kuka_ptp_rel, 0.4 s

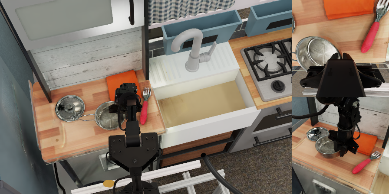R joints -9 2 35 10 54 -8, 261 -15 67, -1 13 -99, -13 -98 -13, 8. Camera -194 28 1100, 43 -11 -90, -24 -97 0

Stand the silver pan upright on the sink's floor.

PTP_REL {A1 -2.76, A2 0.06, A3 -1.02, A4 -0.11, A5 1.41, A6 -2.43}
GRIP(0.0)
